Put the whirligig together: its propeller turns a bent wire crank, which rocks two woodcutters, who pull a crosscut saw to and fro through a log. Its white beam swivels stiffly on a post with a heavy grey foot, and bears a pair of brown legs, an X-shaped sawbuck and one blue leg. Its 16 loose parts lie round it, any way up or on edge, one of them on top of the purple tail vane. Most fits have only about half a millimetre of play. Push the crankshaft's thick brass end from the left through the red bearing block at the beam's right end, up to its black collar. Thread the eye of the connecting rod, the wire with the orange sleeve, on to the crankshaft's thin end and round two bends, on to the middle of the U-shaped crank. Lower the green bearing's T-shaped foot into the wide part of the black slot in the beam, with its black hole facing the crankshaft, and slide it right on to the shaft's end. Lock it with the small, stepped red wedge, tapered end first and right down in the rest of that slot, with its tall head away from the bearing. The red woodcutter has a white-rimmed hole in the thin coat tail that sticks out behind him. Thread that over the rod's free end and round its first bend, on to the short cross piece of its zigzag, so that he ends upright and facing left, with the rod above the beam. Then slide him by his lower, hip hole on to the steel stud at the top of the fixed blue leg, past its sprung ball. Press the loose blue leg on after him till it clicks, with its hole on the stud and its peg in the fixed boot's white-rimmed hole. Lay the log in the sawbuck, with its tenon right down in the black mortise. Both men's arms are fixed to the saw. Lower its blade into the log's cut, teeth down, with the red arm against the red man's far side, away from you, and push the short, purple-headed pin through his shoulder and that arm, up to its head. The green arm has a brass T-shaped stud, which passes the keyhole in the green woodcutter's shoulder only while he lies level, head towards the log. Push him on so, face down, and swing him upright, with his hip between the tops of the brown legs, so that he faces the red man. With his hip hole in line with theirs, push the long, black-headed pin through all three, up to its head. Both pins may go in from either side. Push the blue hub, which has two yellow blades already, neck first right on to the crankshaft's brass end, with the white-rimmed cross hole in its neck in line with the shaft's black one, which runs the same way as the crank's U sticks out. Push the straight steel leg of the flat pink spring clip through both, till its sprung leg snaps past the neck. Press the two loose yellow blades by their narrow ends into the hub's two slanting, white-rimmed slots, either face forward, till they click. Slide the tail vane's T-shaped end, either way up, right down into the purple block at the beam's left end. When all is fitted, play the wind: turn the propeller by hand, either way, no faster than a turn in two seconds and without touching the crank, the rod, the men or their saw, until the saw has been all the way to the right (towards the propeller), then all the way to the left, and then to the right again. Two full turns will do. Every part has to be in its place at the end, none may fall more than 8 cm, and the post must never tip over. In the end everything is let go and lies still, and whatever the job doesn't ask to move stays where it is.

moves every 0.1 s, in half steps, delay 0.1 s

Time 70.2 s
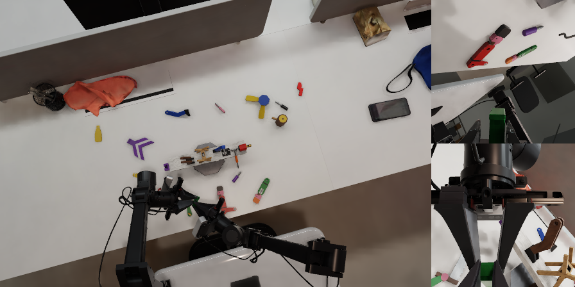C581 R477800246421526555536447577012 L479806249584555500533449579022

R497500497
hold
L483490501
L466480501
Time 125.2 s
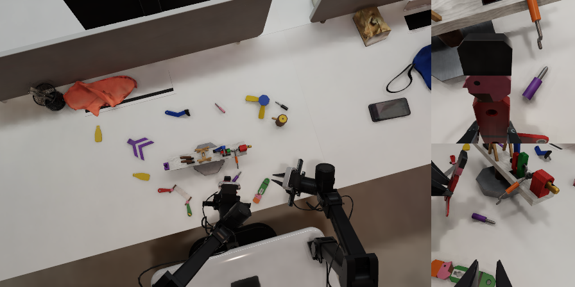C581 R548811269414545525528501596016 L506821260496566575600509498024

R497498495 L505448526561486499490
R497498495 L506462529553482496490
R499498496 L509478534549482495490
L508498531539484495490
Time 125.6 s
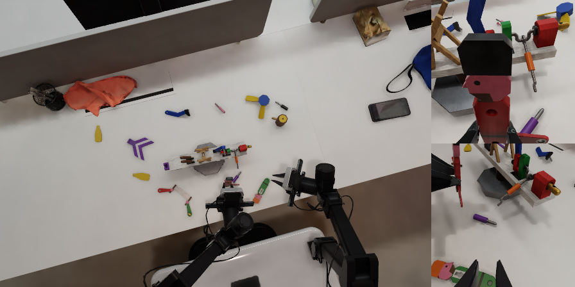C581 R548811268413544524527502596016 L508815265490539592599507508024

L506506529533484495490
L504504522524488495490
L504504516518490497490
L503500511514492496490
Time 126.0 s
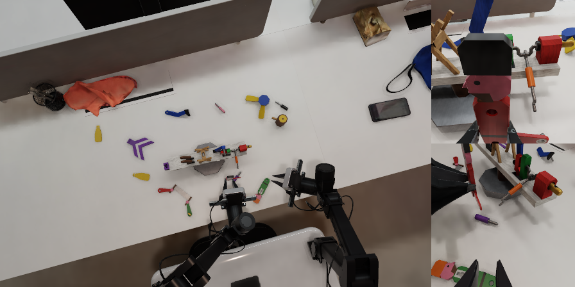C581 R548811268413544523527502596016 L509817269484525595599504516024

L502506509514492496490
L500508508512492495490
L498508508511492497490
L497506512511494497490
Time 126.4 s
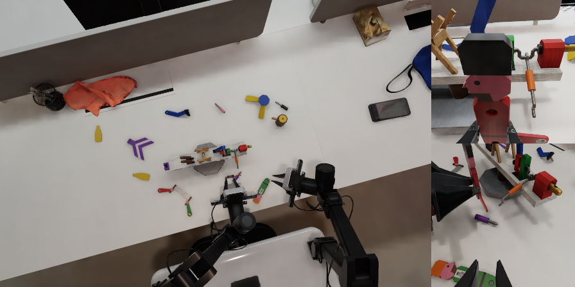C581 R548811268413544523527502596016 L510820271481520596598501519024

L496508513509494496490
L493508523507496498490
L490508528504496499490
L490506520
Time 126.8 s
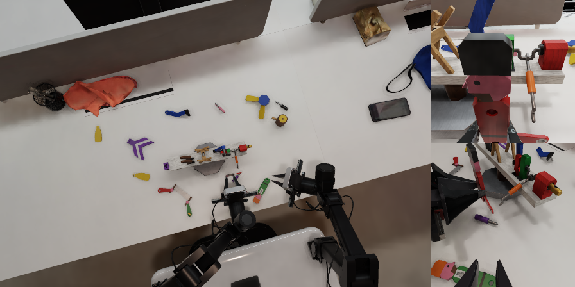C581 R548811268413544523527502596016 L509821274479518596598500522024

L497502510
L503500503
L501500502
hold
hold
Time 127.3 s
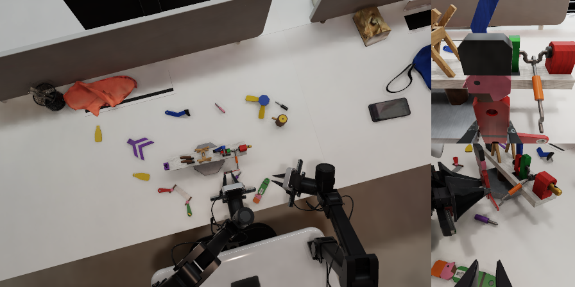C581 R548811268413544523527502596016 L508822275478517596598500522024

hold
hold
hold
hold
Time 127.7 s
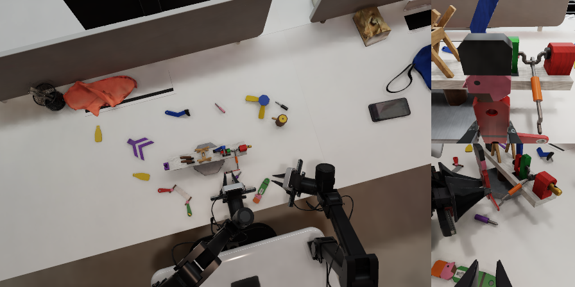C581 R548811268413544523527502596016 L509821275479517596598499522024

hold
L500498500
L500498500502500499490
hold
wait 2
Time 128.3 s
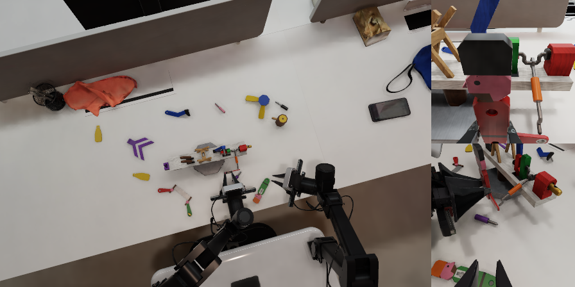C581 R548811268413544523527502596016 L509821275479516596598499522024

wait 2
L499498502
L499498504
L499498504
L499496504
L501496504
L501496504
L500496506
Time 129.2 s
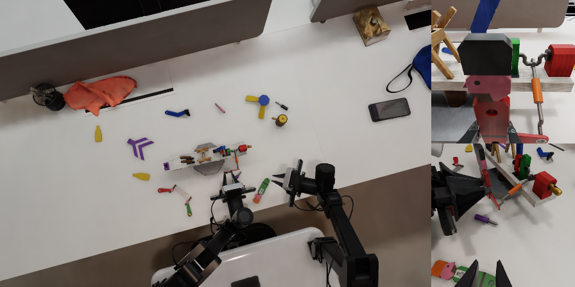C581 R548811268413544523527502596016 L508821276479516596598499522024

L498496506
L498496506
L501496504
L501494504
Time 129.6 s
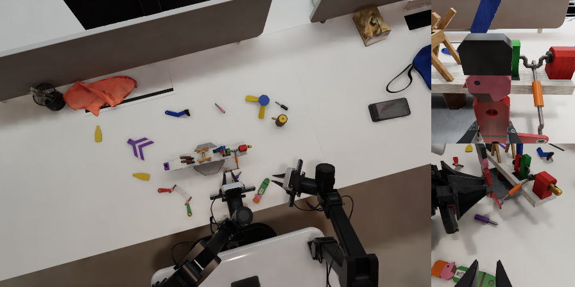C581 R548811268413544523527502596016 L508821277479516596598498522024

L501494504
L499496504
L499496502
L499496502
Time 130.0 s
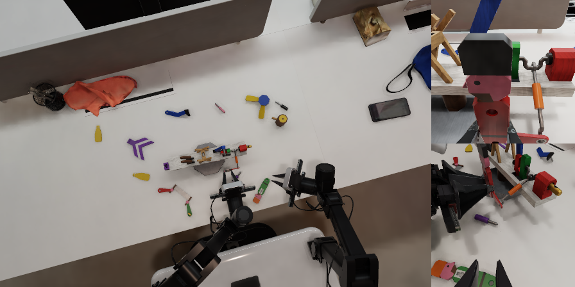C581 R548811268413544523527502596016 L508821277479516596598499522024

L501496502
L502496501
hold
hold
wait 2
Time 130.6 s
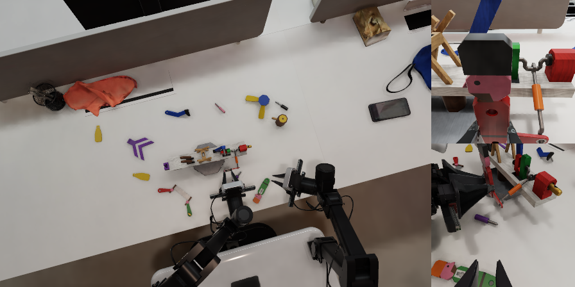C581 R548811268413544523527502596016 L508820277479516596598499522024

hold
L499494502504500501490
L498490501
L498488499508500500490
L498490499508500500490
L498488499508500500490
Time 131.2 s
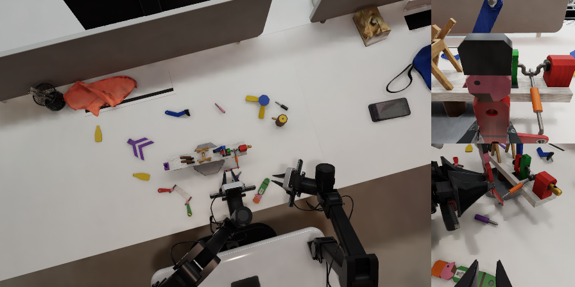C581 R548811268413544523527502596016 L508818278479512597598498521024

L496492499506498502490
L496494499506498502490
L496494499506498502490
L497492497506498502490
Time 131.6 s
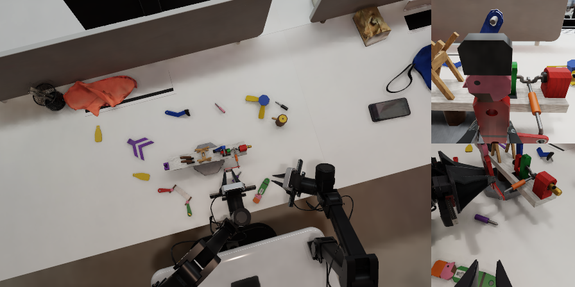C581 R548811268413544523527502596016 L508815278479508598598498521024

L497488497507498504490
L497486497507498504490
L497486497508498502490
L497488497506500502490
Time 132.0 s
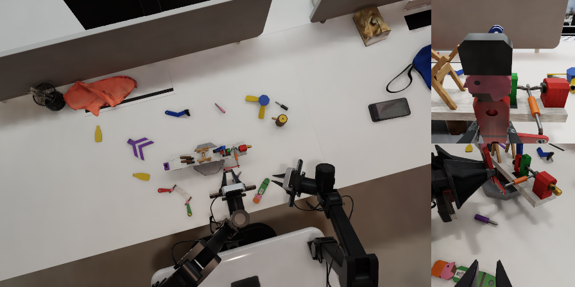C581 R548811268413544523527502596016 L508812278479503598598498521024

L497488497506500502490
L499486498508500502490
L501482498508500502490
L501484498508500502490
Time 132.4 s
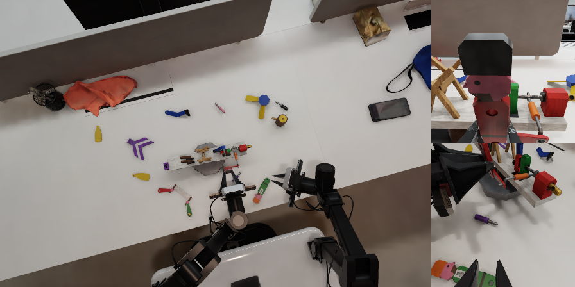C581 R548811268413544523527502596016 L507808278479499598598498521024

L501488498508500502490
L500484500506500502490
L499484504504500501490
L498482506504500501490
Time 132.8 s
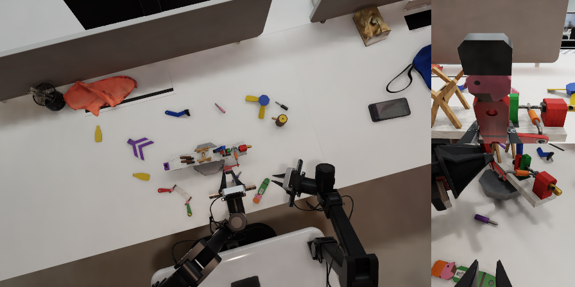C581 R548811268413544523527502596016 L507806278478495597598499522024

L500478506
L500476508
L499478510
L499482512
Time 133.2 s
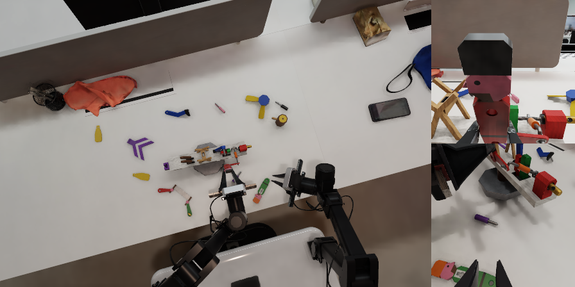C581 R548811268413544523527502596016 L507801279478494597597498522024

L501482513
L502484509
L503488505
L503492505498502499490
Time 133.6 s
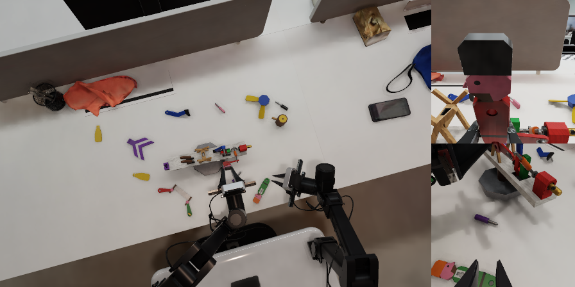C581 R548811268413544523527502596016 L506799281477494597597499523024

L503490505
L503490505497502497490
L503490505
L503490503497502495490
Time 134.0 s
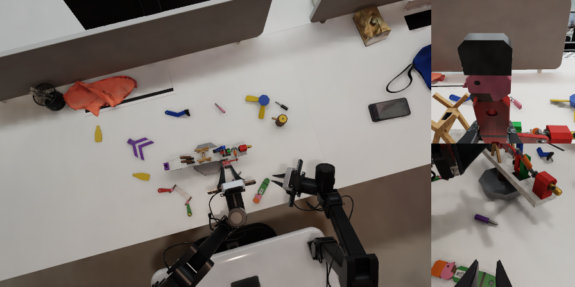C581 R548811268413544523527502596016 L506798282477497597597501523024

L503492503
L503490503497502495490
L504490501
L504492501
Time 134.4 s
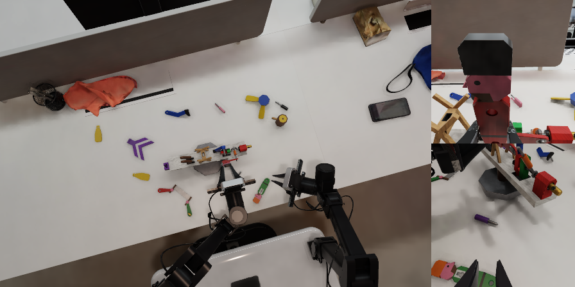C581 R548811268413544523527502596016 L505797282477500597597501523024

L506492502
L506492500
L506492500
L504492499
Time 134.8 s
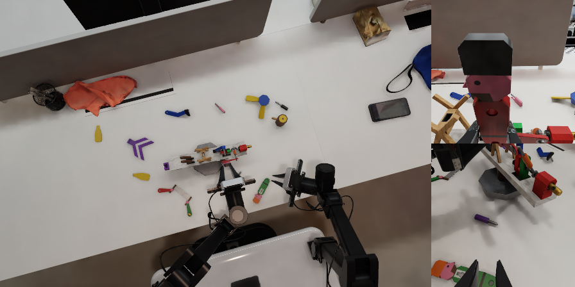C581 R548811268413544523527502596016 L505797283477500597597501523024

L504494499
L504494499
L504494499
L504494499
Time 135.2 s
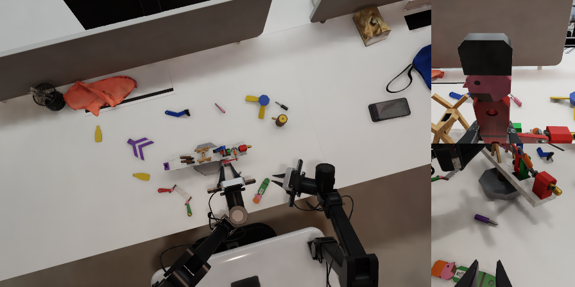C581 R548811268413544523527502596016 L506797283477500597597500523024

L504494499
L502494501
L502496501
hold
hold
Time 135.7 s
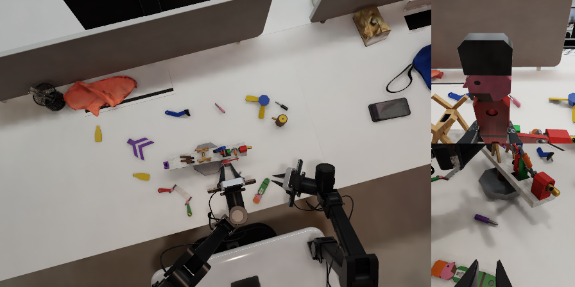C581 R548811268413544523527502596016 L506797283478499597597499522024

hold
L500498500498500499490
L499496502496500499490
L499496502
L499498502494500500490
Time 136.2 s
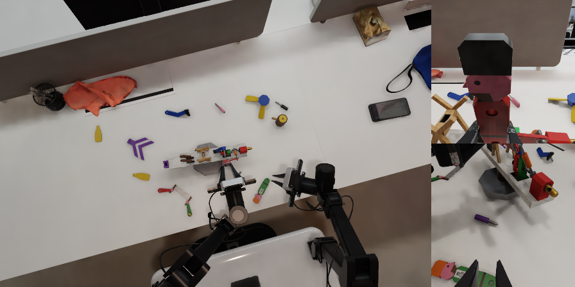C581 R548811268413544523527502596016 L506796283478500597597498522024

L499498504494500500490
L493514504488498505490
L489524503487498509490
L489524503487498509490
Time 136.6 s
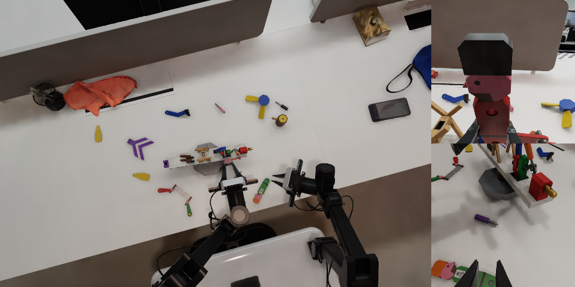C581 R548811268413544523527502596016 L508792283480501598598494520024

L488520505487496509490
L488520505487496509490
L486520504487496509490
L486522504487496509490
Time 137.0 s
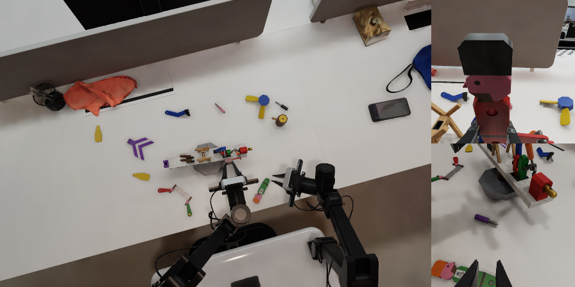C581 R548811268413544523527502596016 L508792283480504598598494520024

L486520504487496509490
L486520504487496509490
L484520504487496509490
L484520504487496509490
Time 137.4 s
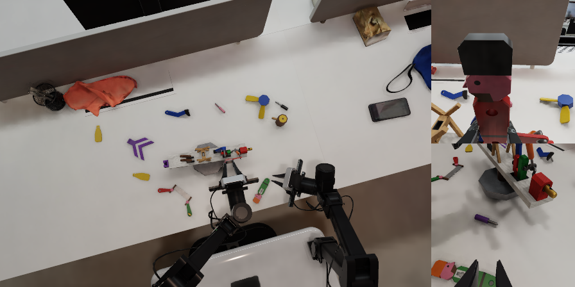C581 R548811268413544523527502596016 L508792284480507598598495520024

L484520504487496509490
L486520504488496507490
L487520502488496507490
L485520502487496509490
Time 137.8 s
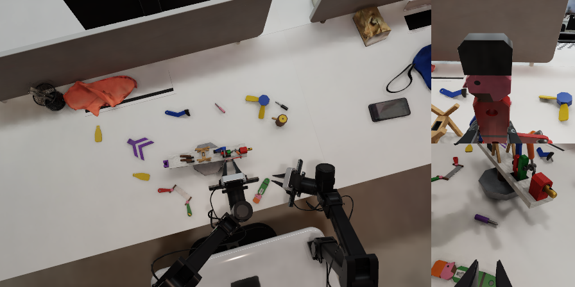C581 R548811268413544523527502596016 L508791284481510598598494519024

L484518504487496509490
L484518504487496509490
L484518504487496509490
L485520502487496509490
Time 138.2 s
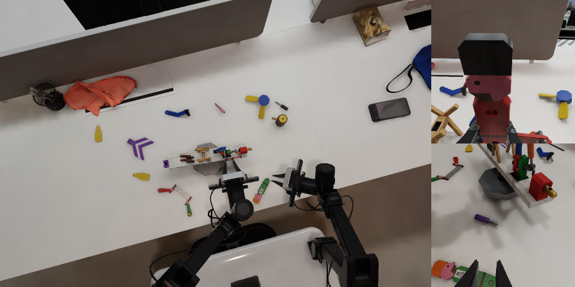C581 R548811268413544523527502596016 L508791285481513597598495519024

L483520501487496509490
L482518503488496507490
L482518503488496507490
L484518504487496509490
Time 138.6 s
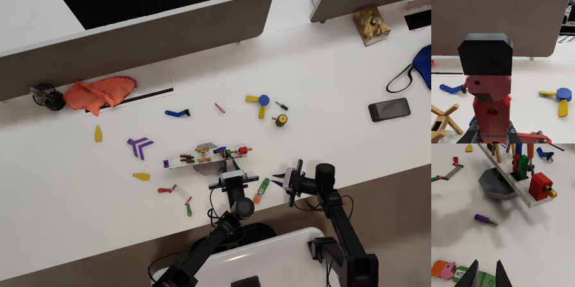C581 R548811268413544523527502596016 L508790285482516597598494519024

L485518502487496509490
L483518501487496509490
L483516501488496507490
L482516503488496507490
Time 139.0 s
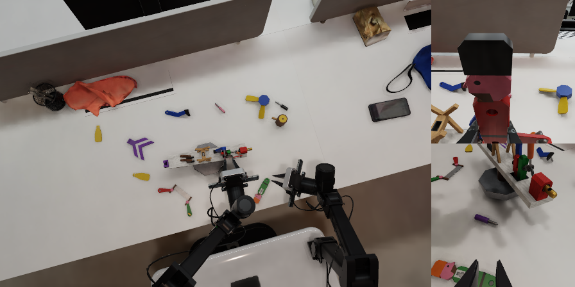C581 R548811268413544523527502596016 L508790285482520596598495519024

L485516502488496507490
L483514501490496507490
L483516501491496508490
L483516501491496508490
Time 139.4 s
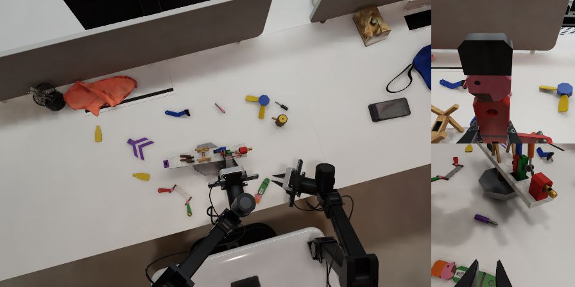C581 R548811268413544523527502596016 L508790286482522596598495519024

L484516499493494509490
L484516499493494509490
L484516499493494509490
L484516499493494509490
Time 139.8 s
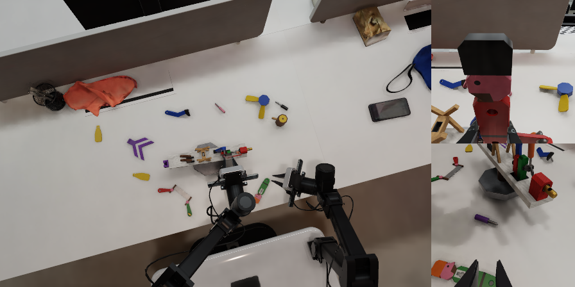C581 R548811268413544523527502596016 L507790286482523596598495520024

L485516500496496507490
L490512499496498505490
L494510498
L496510499
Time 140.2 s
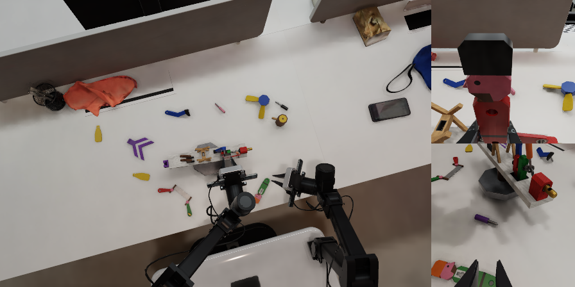C581 R548811268413544523527502596016 L507790286480523595598497521024

L496510499
L496508499
L496508499
L498508499
L498508499
L500508500
L500508500
L500506500
L500506500
L500506500
L500506500
L498506499
L500506500
L500506500
L501506498
L501504498
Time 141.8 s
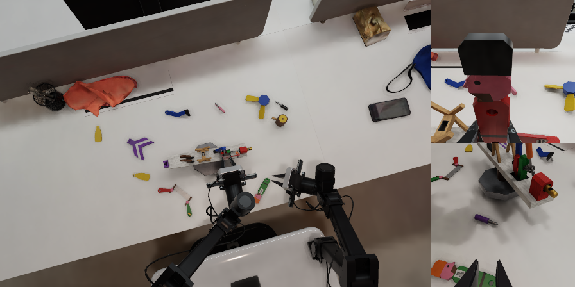C581 R548811268413544523527502596016 L506790286480524595598497521024

L500504500
hold
L502496501
L508468502511498491490
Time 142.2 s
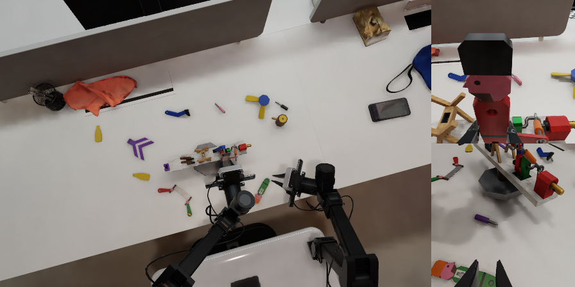C581 R548811268413544523527502596016 L504796285479529593598505521024

L507464504512498489490
L505470504509498490490
L502480501506498493490
L500490500
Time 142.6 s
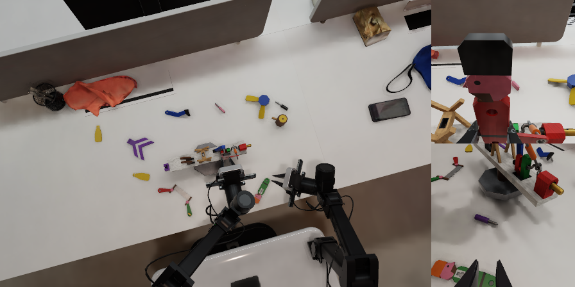C581 R548811268413544523527502596016 L505792286480525595598500521024

L500496500
hold
hold
hold
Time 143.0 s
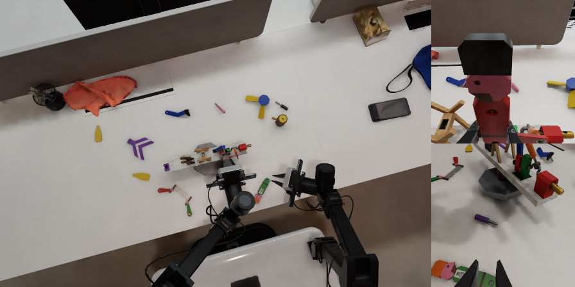C581 R548811268413544523527502596016 L506792286479525595598499521024

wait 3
L499498504500496500490
L500496508502494501490
L500502506
L501510502
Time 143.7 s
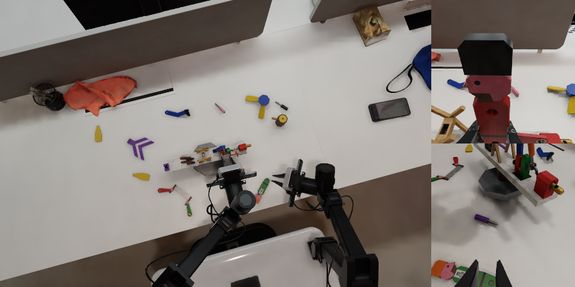C581 R548811268413544523527502596016 L505790287477523595597498524024

L502510501
L502510501
L502508501
L500506500
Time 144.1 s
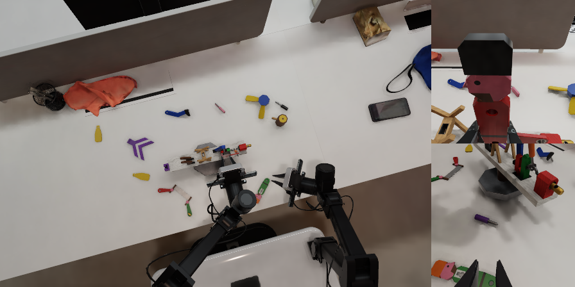C581 R548811268413544523527502596016 L506790287477523594597498524024

L500506500
L498506499
L498506499
L498506499
L498504499
L500504500
L500504500
L500504500
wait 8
L498502501
L498502501
L498504501
L497504503
L497504503498500499490
L497504503
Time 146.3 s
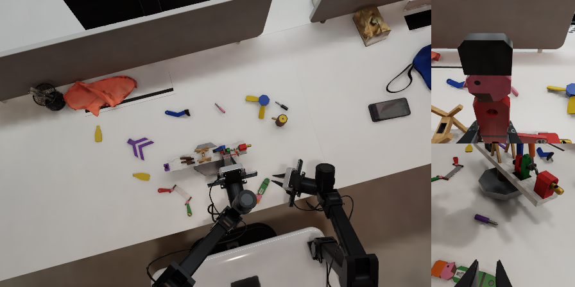C581 R548811268413544523527502596016 L506790287478523595597497524024

L497504503
L497504503
L497506503
L495506503
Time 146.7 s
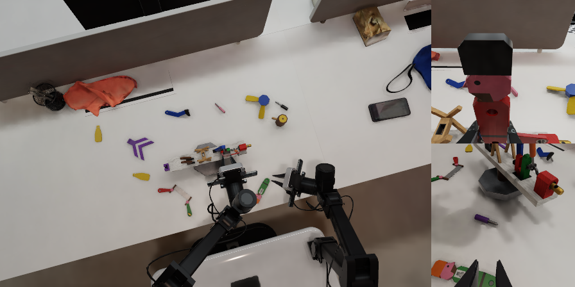C581 R548811268413544523527502596016 L506790288478524595597497524024

L496506501
L496504501
L496504501
L496504501
L498504501
L498504499
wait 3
L501502498
L501502496
L501502496
L501502496
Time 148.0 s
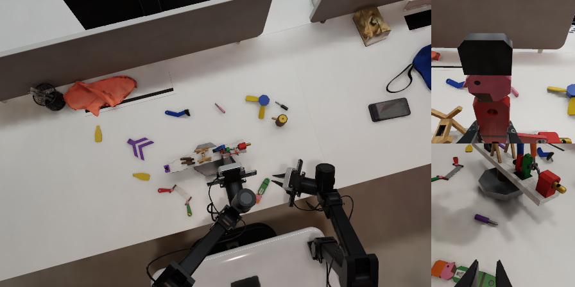C581 R548811268413544523527502596016 L505791288477524594597497524024

L503502497
hold
L502490501
L505470504509500492490
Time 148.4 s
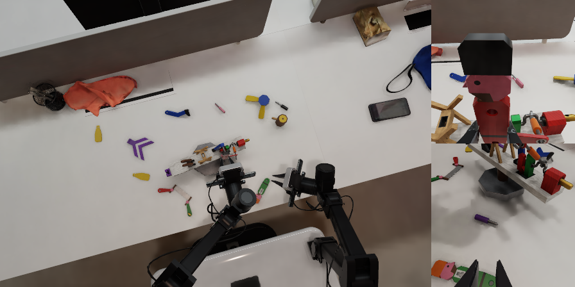C581 R548811268413544523527502596016 L505796287476528593597503524024

L507468504509500492490
L505472504506500493490
L501482502505498495490
L500492500
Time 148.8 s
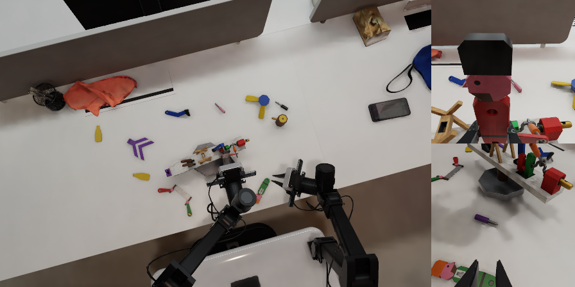C581 R548811268413544523527502596016 L505792288477525594597500524024

hold
hold
hold
hold
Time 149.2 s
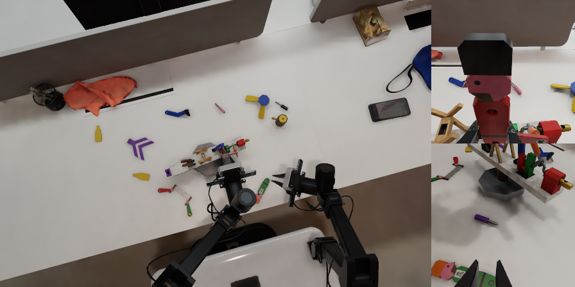C581 R548811268413544523527502596016 L505792288476525594597499525024

hold
hold
hold
hold
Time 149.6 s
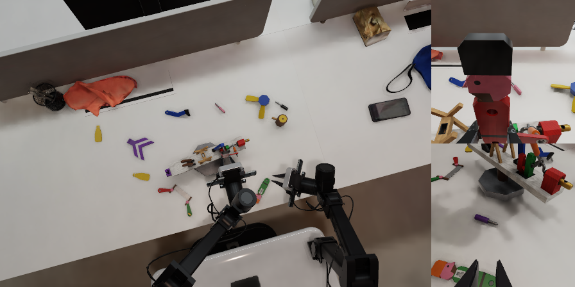C581 R548811268413544523527502596016 L505792288476525594597499525024

L501500502
L501500502498496499490
L501502502498494499490
L501506502498492499490
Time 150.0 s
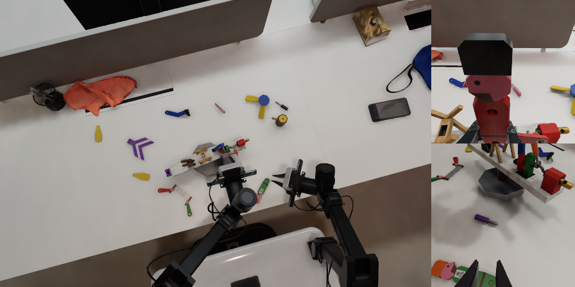C581 R548811268413544523527502596016 L505791288474525593596498527024

L501506504500494500490
L499506504499494502490
L501504504499494502490
L501504502498494501490
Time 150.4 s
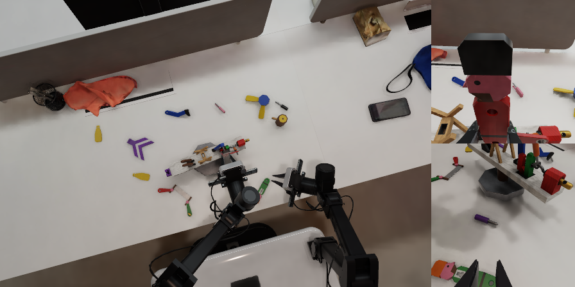C581 R548811268413544523527502596016 L505791289471524593595498530024

L499506502498494501490
L499506502498494501490
L499506504498492501490
L499506502498494501490
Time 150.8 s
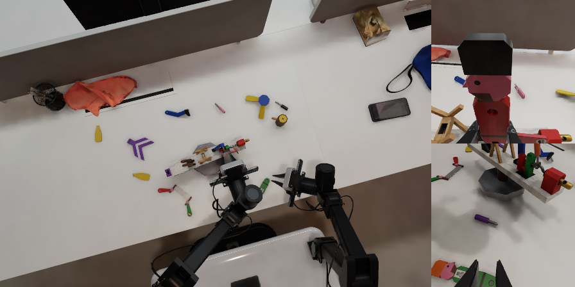C581 R548811268413544523527502596016 L506790289468525591594498534024

L499508502499494502490
L499506502499494502490
L499506502
L498506501
